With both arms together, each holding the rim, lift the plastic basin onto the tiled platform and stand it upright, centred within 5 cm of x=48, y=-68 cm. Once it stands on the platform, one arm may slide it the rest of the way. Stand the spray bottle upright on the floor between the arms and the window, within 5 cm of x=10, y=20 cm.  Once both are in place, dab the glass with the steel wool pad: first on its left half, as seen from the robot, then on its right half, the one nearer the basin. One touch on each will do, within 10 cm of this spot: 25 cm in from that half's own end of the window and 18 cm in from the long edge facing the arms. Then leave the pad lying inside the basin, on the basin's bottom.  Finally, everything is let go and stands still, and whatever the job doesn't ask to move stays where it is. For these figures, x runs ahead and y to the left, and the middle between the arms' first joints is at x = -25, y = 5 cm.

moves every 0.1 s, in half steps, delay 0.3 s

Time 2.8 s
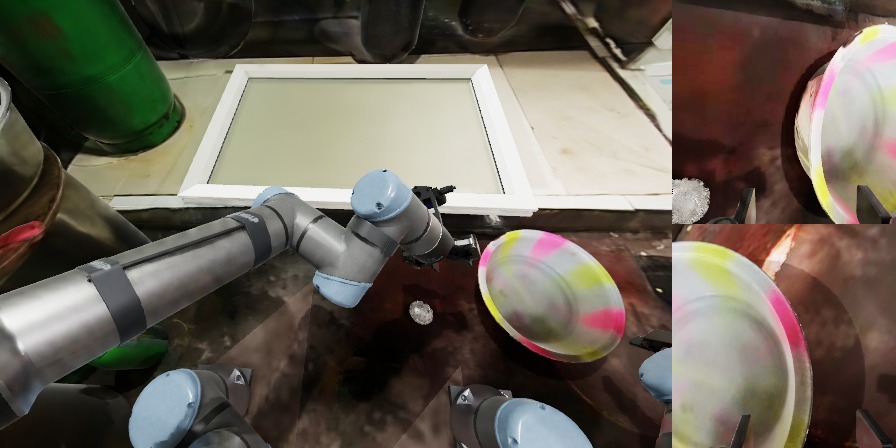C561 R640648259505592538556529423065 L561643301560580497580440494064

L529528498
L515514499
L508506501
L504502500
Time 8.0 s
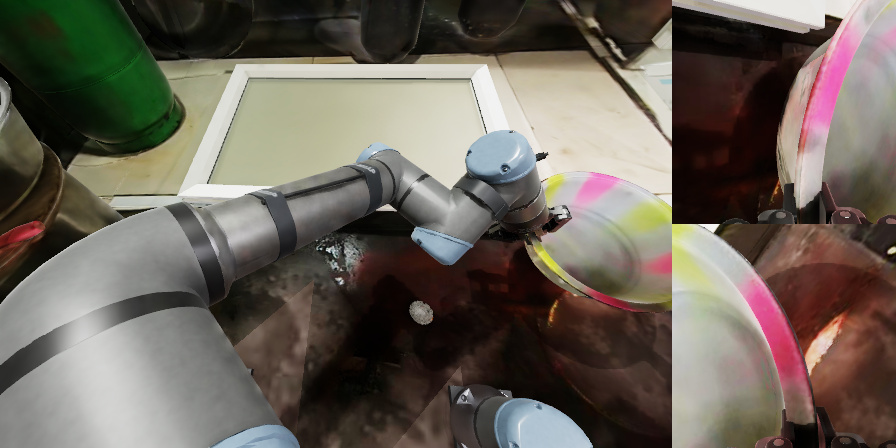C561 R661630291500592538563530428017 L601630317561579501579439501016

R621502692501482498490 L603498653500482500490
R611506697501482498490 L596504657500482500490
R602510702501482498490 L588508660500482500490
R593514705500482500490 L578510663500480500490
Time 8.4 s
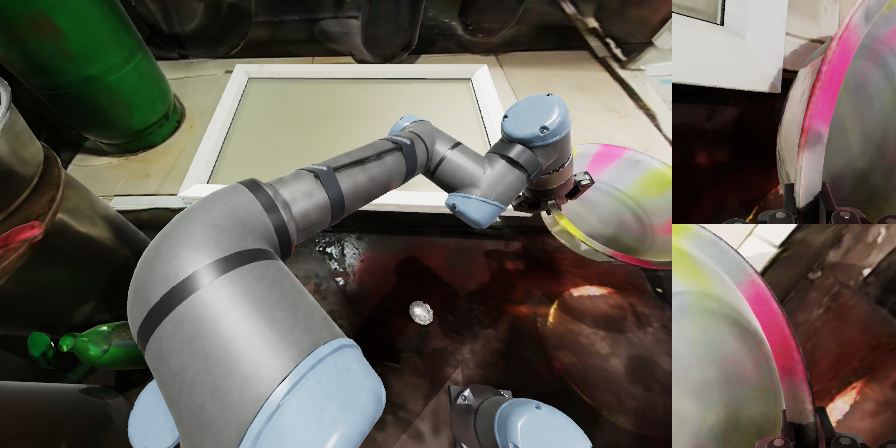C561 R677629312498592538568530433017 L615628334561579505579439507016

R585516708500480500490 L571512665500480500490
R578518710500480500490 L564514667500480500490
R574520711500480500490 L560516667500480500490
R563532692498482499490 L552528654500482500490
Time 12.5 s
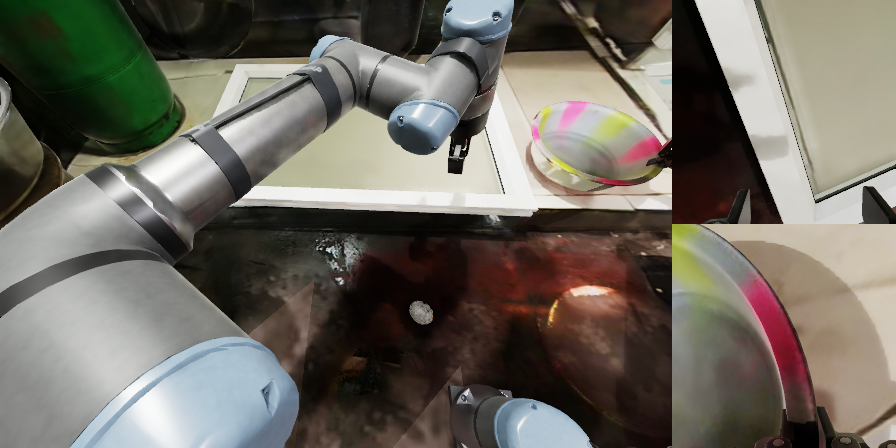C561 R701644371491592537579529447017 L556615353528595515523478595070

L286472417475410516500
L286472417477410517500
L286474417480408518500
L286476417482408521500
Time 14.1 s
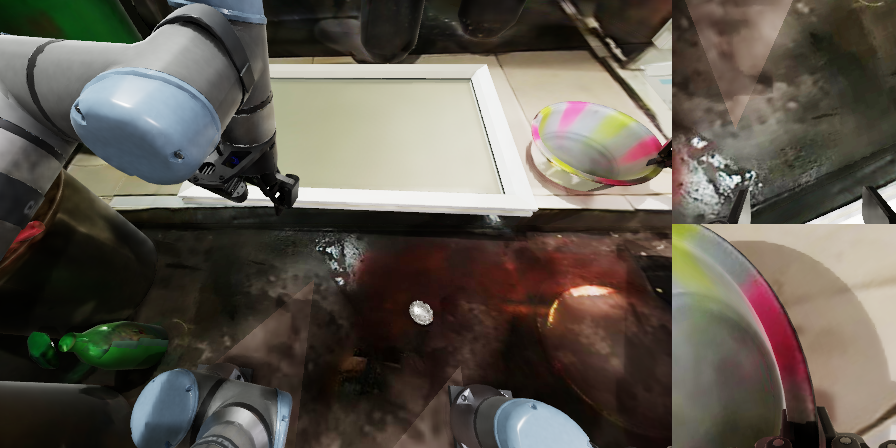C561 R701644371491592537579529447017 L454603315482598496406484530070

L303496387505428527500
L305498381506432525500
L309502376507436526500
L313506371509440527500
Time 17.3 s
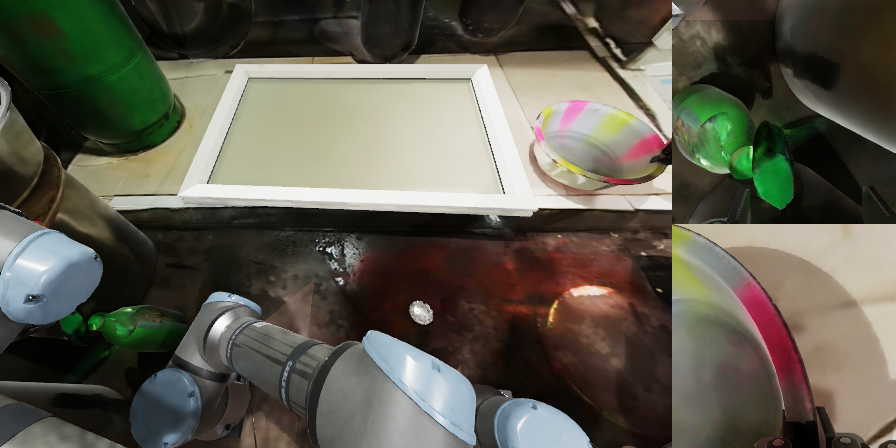C561 R707644374491592537579529447017 L375613269465592483430462440070

R574496542 L479584492
R562494536 L479568492
R540494523 L488546493
R525496513 L491528497
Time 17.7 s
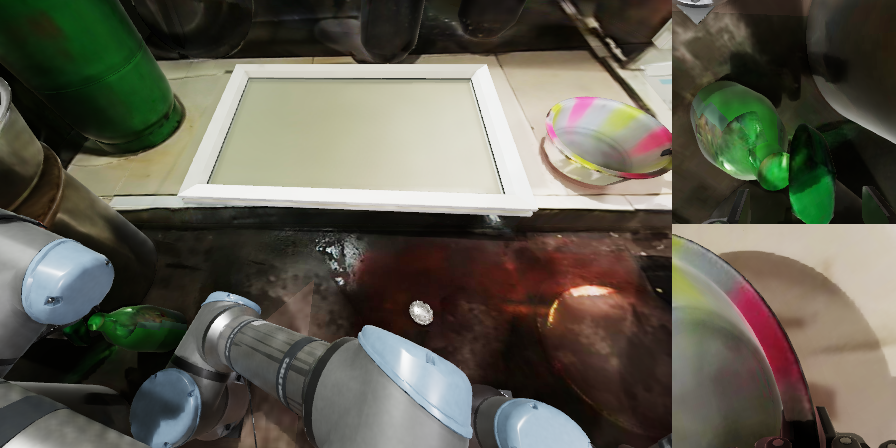C561 R717644380491592537579529447017 L374625270469594485430467437070

R514496507 L494514498
R507496505 L498508499
R503496503
R501496503
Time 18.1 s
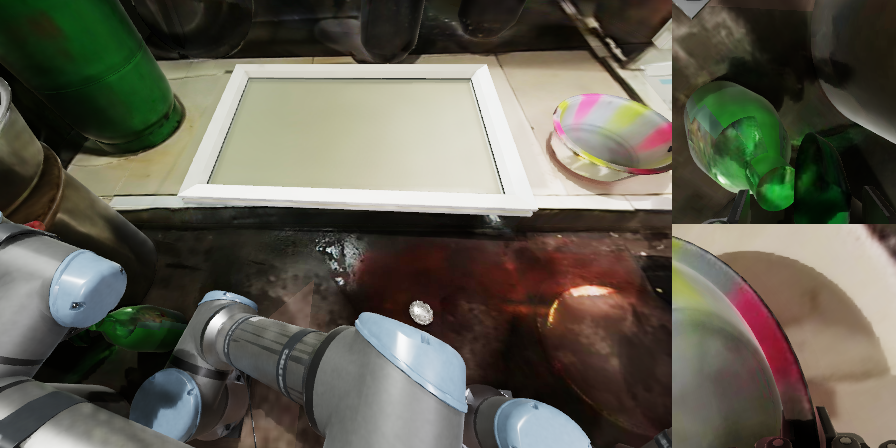C561 R722644383491592537579529447017 L373630269469594485430467437070

R502496501
R502496501
R502496501
R502496501
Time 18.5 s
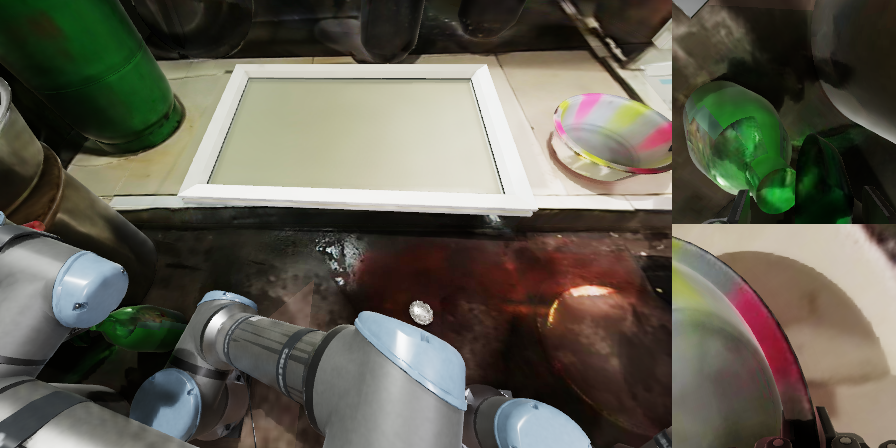C561 R722644383491592537579529447017 L373631269469594485430467437070

R500496500
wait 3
R499498502500500500540 L500498500500500500460
R499498502500500500540 L501498498500500500460
R499498502500500500540 L500498500500500500460
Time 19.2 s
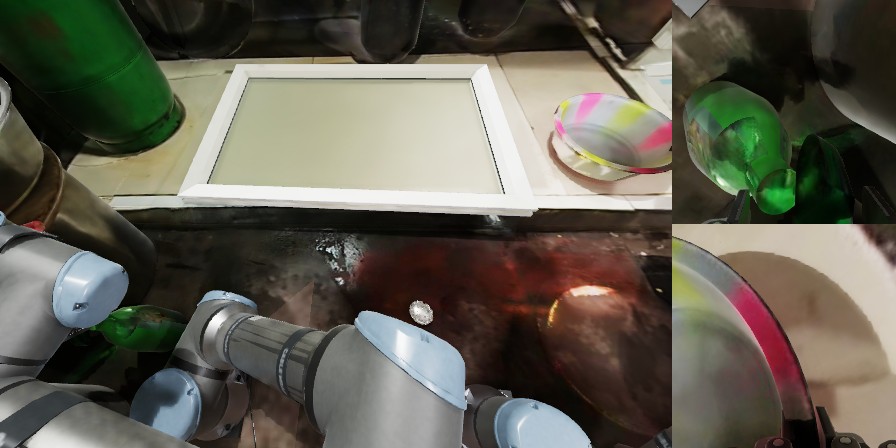C561 R723644383491592537579530447017 L373631269469594485430467437070

R499498502500500500540
R500500500500500500540 L500498500500500500460
R498500499500500500540 L500500500500500500460
R498502499500500500536 L500500500500500500466
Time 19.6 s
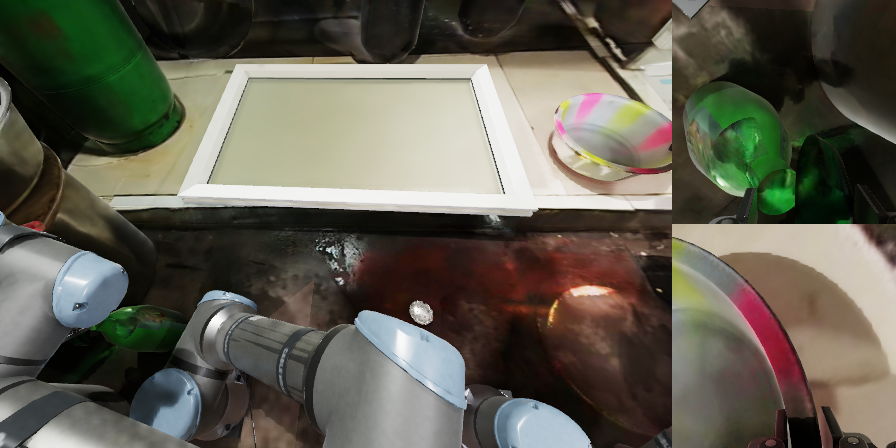C561 R723643383491592537579530447038 L373631269469594485430467437046

R500502500500500500532 L500500500500500500466
R500502500500500500527 L500500500500500500466
R500500500500500500515
hold
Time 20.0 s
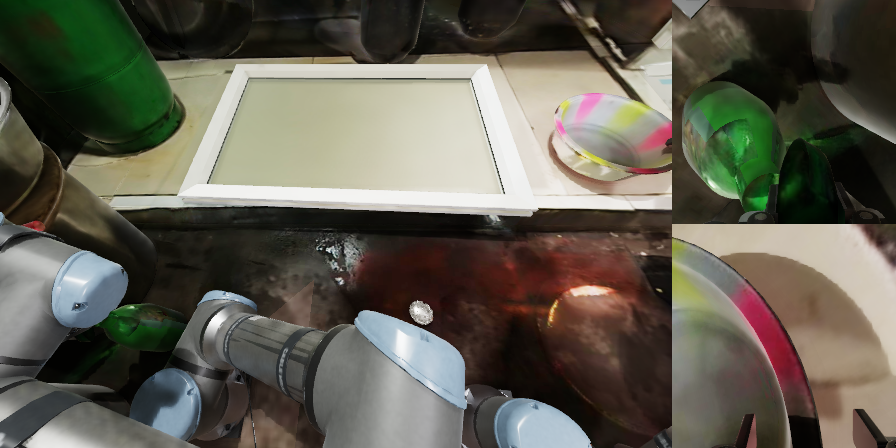C561 R722643383491592537579530447073 L373631269469594485430467437034

hold
hold
R501478492 L506480507
R504458482 L514460514
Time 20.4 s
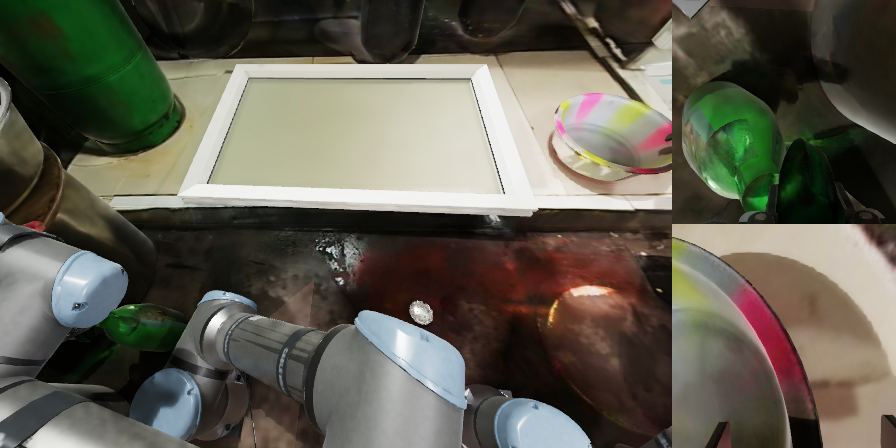C561 R722643383491592537579530447088 L373631269469594485430467437034

R502414460 L541436539
R501374441 L566418563
R458376418497496497500 L602430593
R415392400498492495500 L627446617
R369432392494488493500 L649466628
R338470389495484492500 L664480633
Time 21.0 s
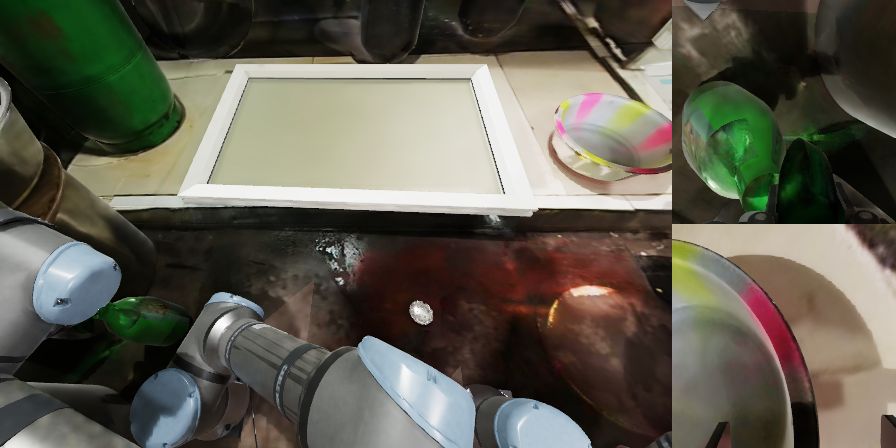C561 R722633378491592537579530447088 L378623275469594485430467436034

R317494390495482492500 L679490626
R309510389495482492500 L689496617
R302518389495482492500 L698498605
R302522389493482491500 L704500594
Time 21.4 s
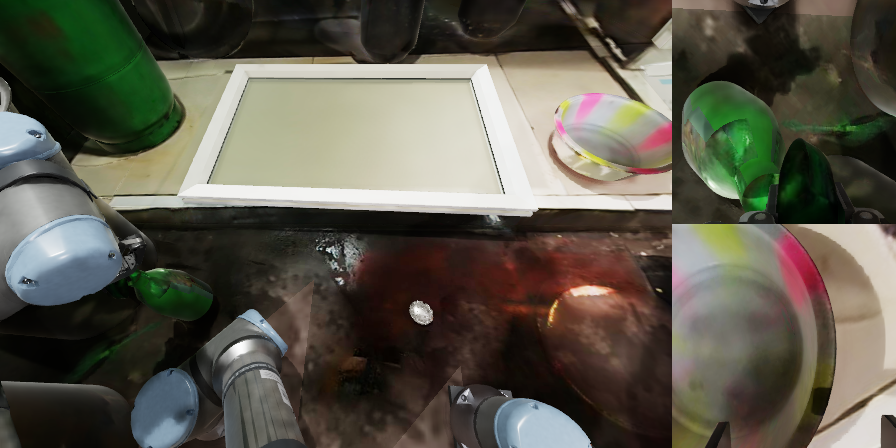C561 R706625366491593535583526450088 L396619290470594485430467436034

R300524390493482491500 L709502586
R300526390493482491500 L714504579
R300526390495482492500 L714504573
R302526391495482492500 L714506568
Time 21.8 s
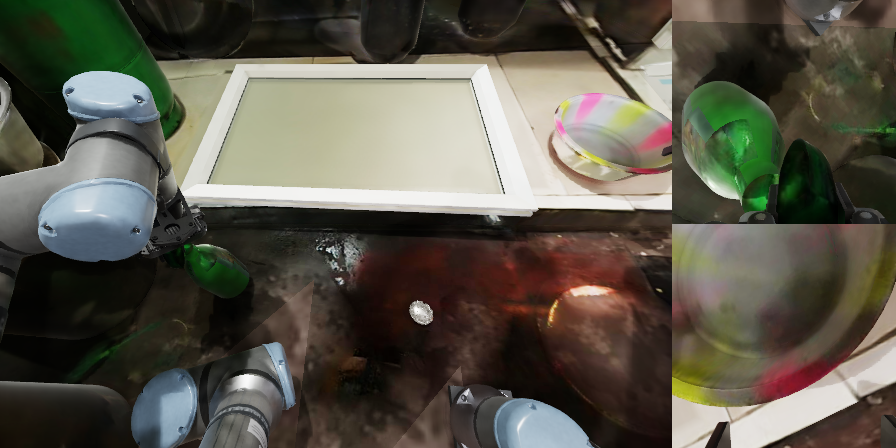C561 R683627353492594532587522456088 L419619303469594485430467437034

R302526391495482492500 L694518559
R302526391495482492500 L675530552
R302526391493482491500 L625550536
R302526391493482491500 L583568524
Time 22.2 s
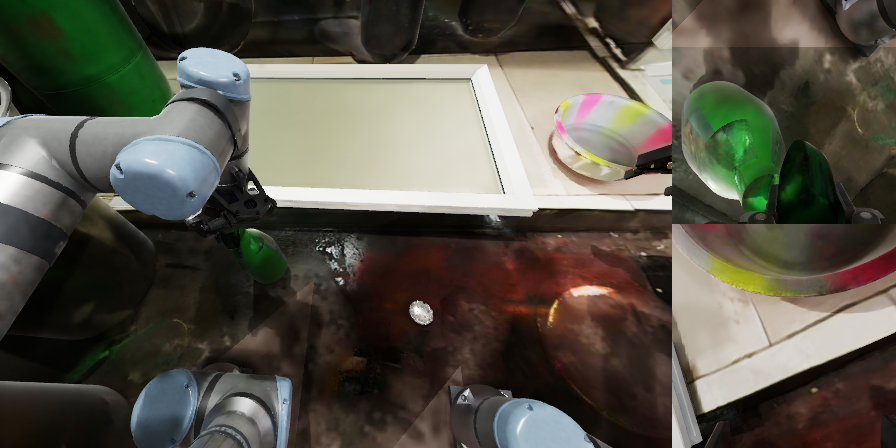C561 R658629340493595529591518462088 L444619312469594485430467437034

R304526389493482491500 L546568513
R304526389493482491500 L523564506
R304526389495482492500 L510546502
R304528389495482492500 L504530501
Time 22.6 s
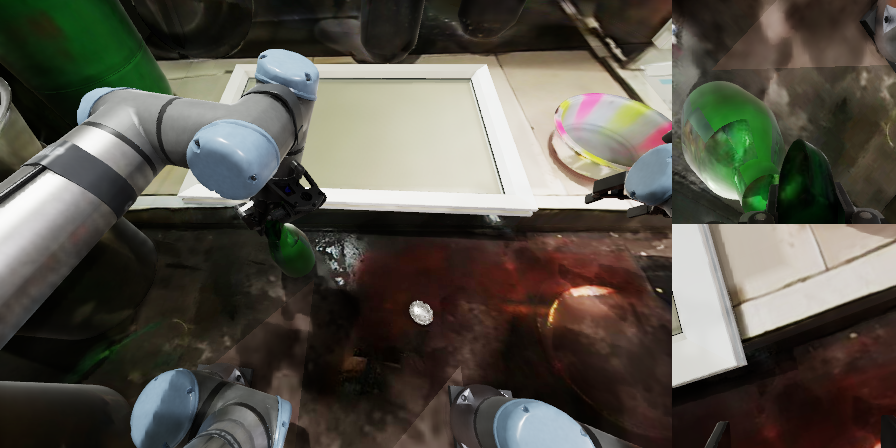C561 R634632327495596526594513469088 L459625317469594485430467437034

R304528389495482492500 L502516501
R306528390495482492500 L500510500
R306528390493482491500 L500506500
R308528391493482491500
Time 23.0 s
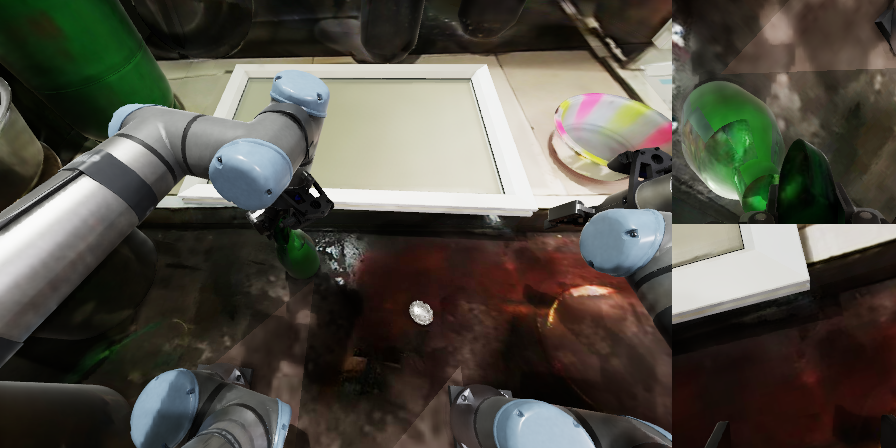C561 R610634314496597523597509476088 L460630317469594485430467437034

R309534393495482492500
R312542397495482490500
R318562403495484492500
R325580408496484492500
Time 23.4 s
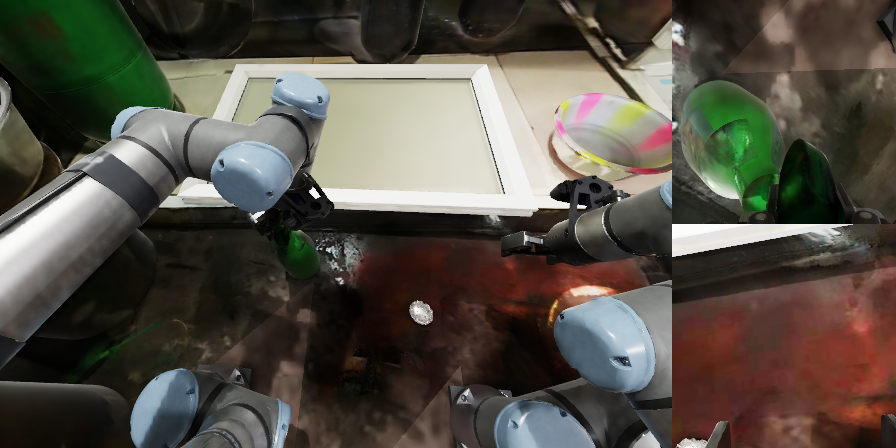C561 R585637301498598520598506483088 L460631317469594485430467437034

R342604420496488492500
R355622431498490495500
R382628446500492496500
R402626460
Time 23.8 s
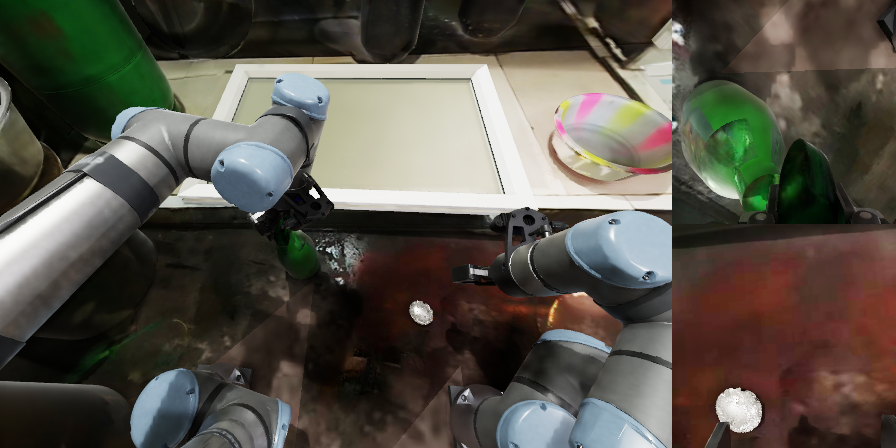C561 R563645290500598518599502490088 L460631317469594485430467437034

R429606472
R449588481
R470558489
R483536494
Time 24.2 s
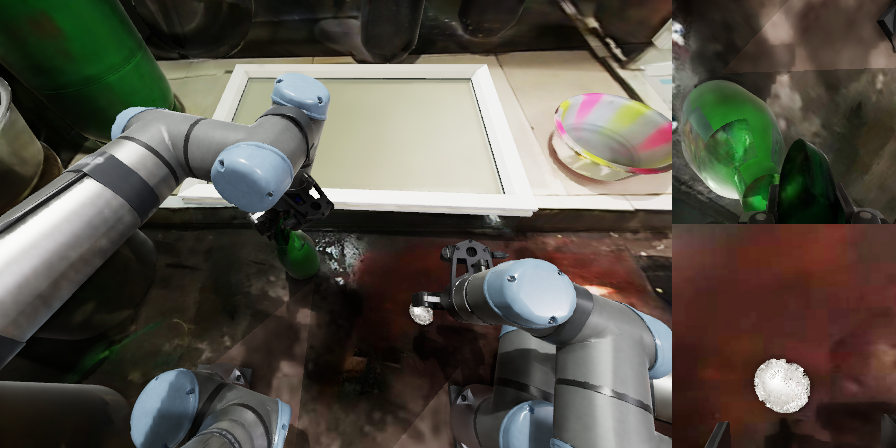C561 R549660283501598518600501493088 L460631317469594485430467437034

R492520497
R496510499
R498504499
hold
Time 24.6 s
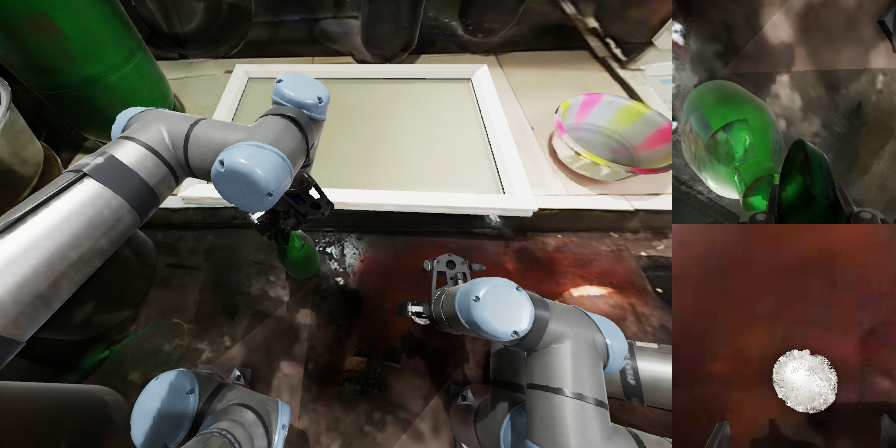C561 R545667282501598518600500493088 L460631317469594485430467437034

hold
hold
hold
hold
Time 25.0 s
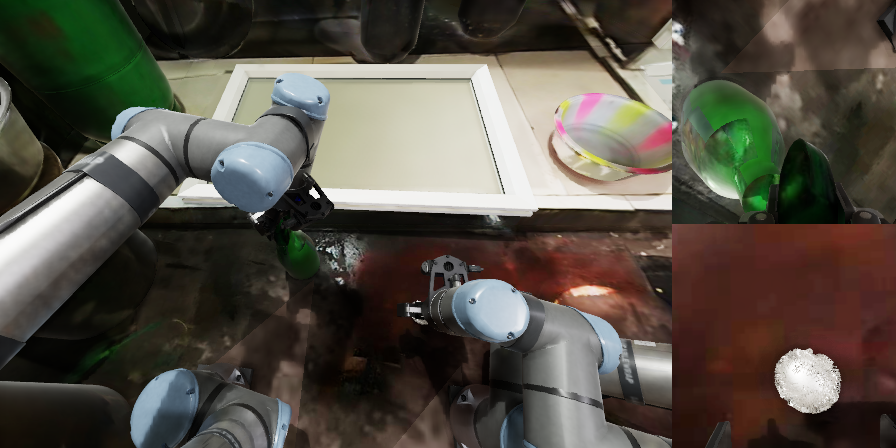C561 R545668282501598518600500493088 L460631317469594485430467437034

R505514504 L501500498500500500540
R510530508 L503500499500500500540
R513562516 L501500498500500500540
R518590521 L501500498500500500540
R516602521 L508478503498500499540
R512604519 L514454507500500500536
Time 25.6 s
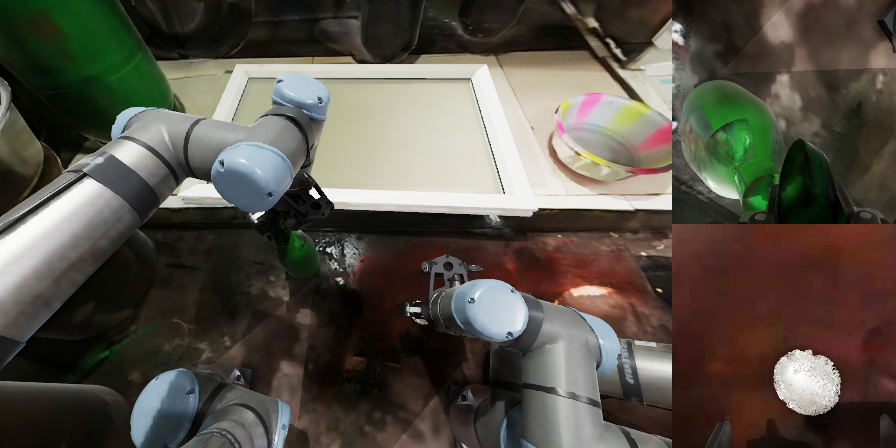C561 R545670283501598518600500493088 L460631317469594485430467436035

R509588516 L529414513500500500520
R507572511 L540382519500500500514
R505548508 L538382518500500500514
R503530503 L534392517500500500507
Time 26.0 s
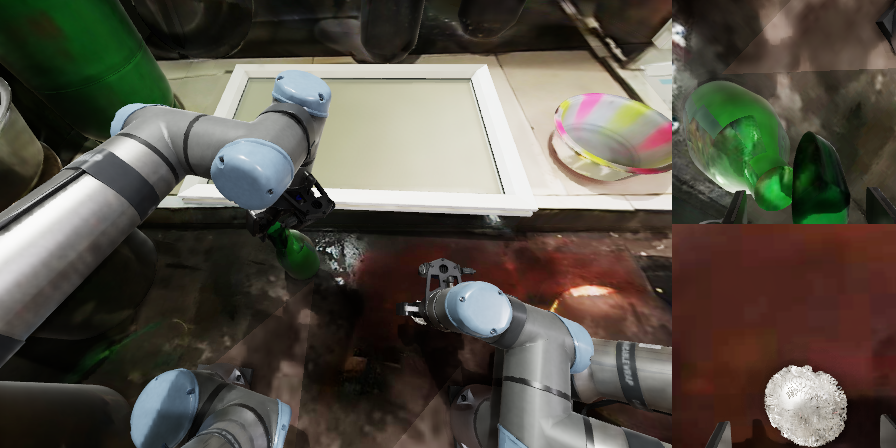C561 R547681285501598518600500493088 L461628318469594485430467437074

R502516501 L524422511
R502508501 L515450506
R502504501 L509472503
L504486501
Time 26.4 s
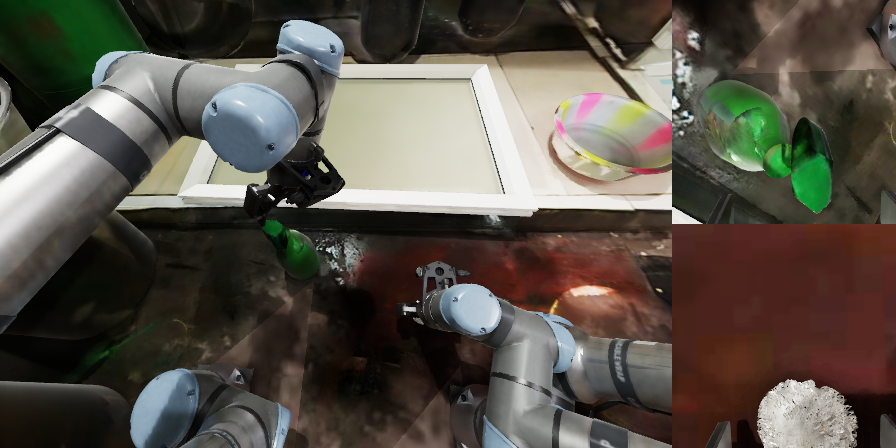C561 R547687286501598518600500493088 L466614320469594485430467437088

L502492501
hold
hold
hold
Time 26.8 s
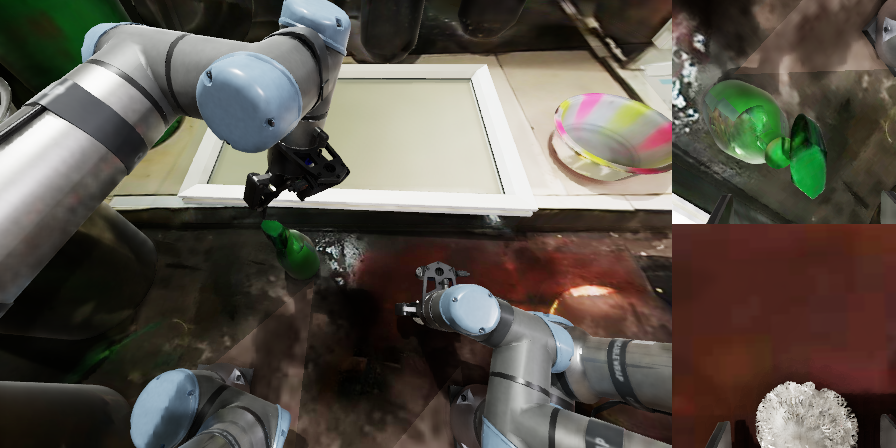C561 R547687286501598518600500493088 L467611320469594485430467437088

hold
hold
R498500499500500500460
R500500500500500500460
R498500499500500500460
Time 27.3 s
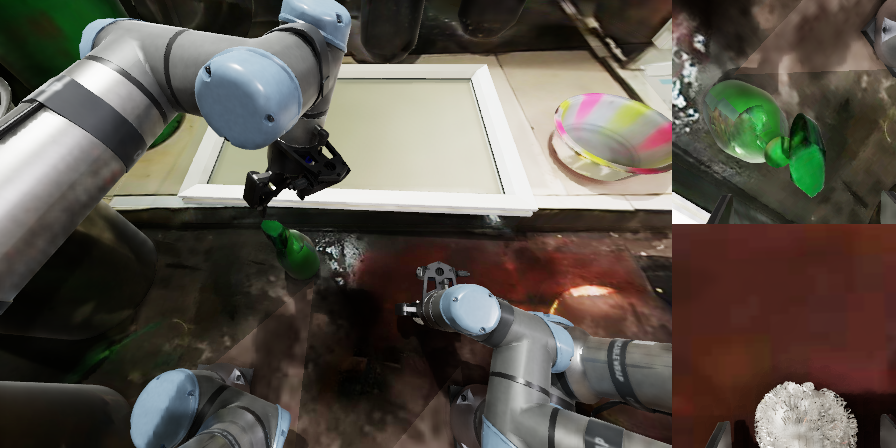C561 R548688286501598518600500493088 L467611320469594485430467437088

hold
R498500499500500500460
R500500500500500500460
R500500500500500500460
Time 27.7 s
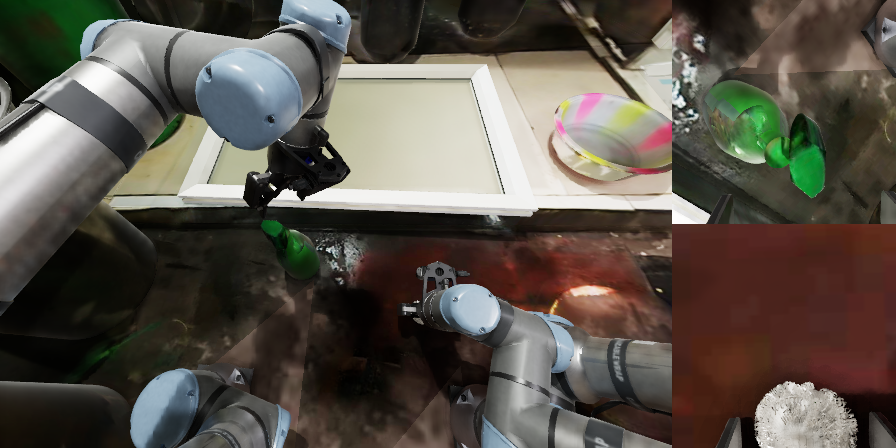C561 R548688286501598518600500493063 L467611320469594485430467437088

R500500500500500500460
R495478507500500500460 L487482501
R490458511 L473462503
R478412526 L440426501501500498500
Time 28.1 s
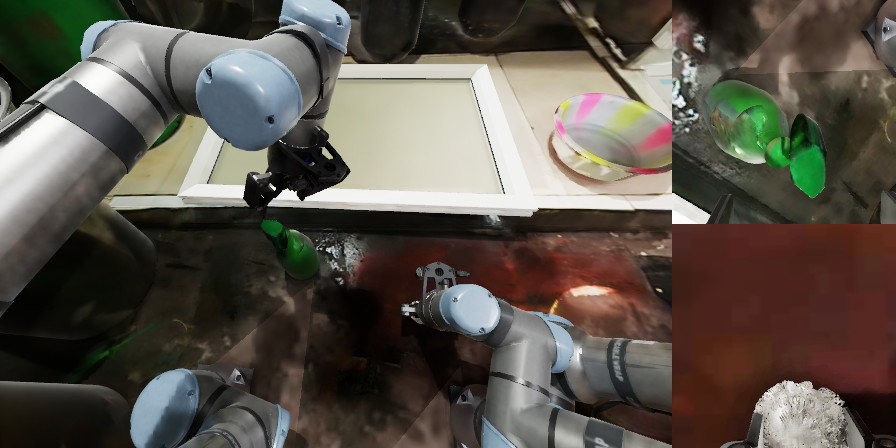C561 R547688286501598518600500493051 L467611320469594485430467437088

R467372537 L410394501
R456340550 L376376495503500492500
R448318560 L351368488504500489500
R434316576 L329376477509498482500
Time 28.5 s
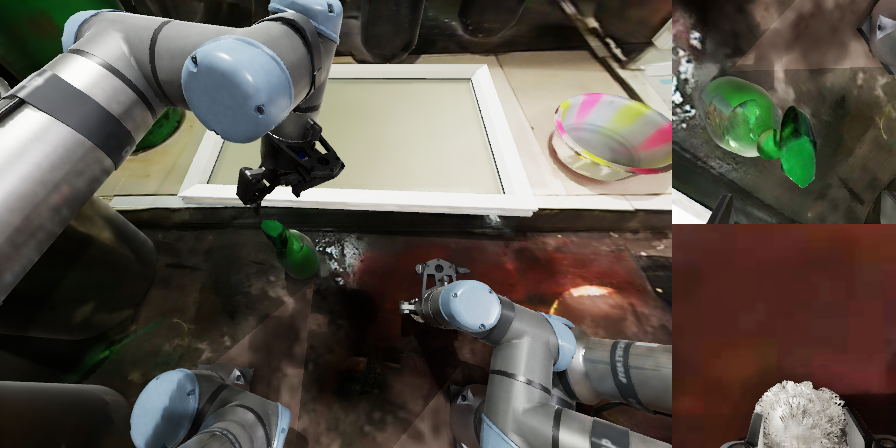C561 R546681288501598518600500493051 L462606321469594485430467437088

R420320590 L317388469511498476500
R402346611 L308400461514498473500
R387368627 L302412454516498469500
R373406643 L304420453516498469500
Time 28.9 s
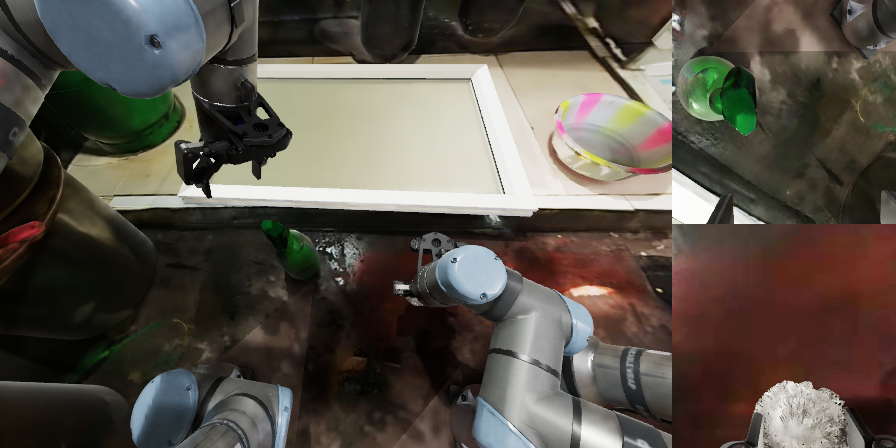C561 R539660296501598518600500493051 L444590319475596487429472436088

R364434654 L307424452517498470500
R357462662 L327434455517500472500
R353480667 L346440460513500475500
R350492669 L380454468511500481500
